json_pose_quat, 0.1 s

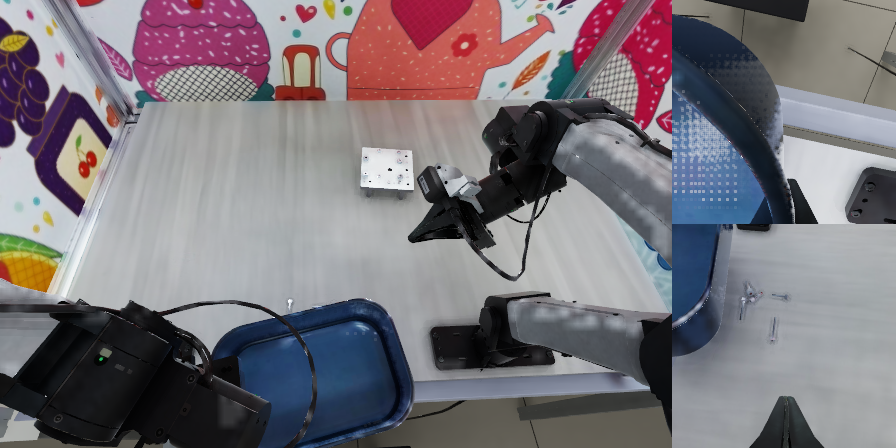R 125 -157 174, -15 78 -61, 99 17 -2, 0. L -75 120 106, 1 -8 -100, -19 98 -8, 3. Camera -123 -12 609, 53 -5 -85, -5 -100 3
{"right": {"position": [0.125, -0.157, 0.174], "rotation": [0.343, -0.582, -0.683, -0.277], "gripper": 0.000}, "left": {"position": [-0.075, 0.120, 0.106], "rotation": [0.002, -0.097, 0.994, -0.042], "gripper": 0.003}}

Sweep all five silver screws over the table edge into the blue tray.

{"right": {"rotation": [0.344, -0.582, -0.683, -0.278]}, "left": {"position": [-0.108, 0.125, 0.101], "rotation": [0.005, -0.027, 0.999, -0.038], "gripper": 0.000}}
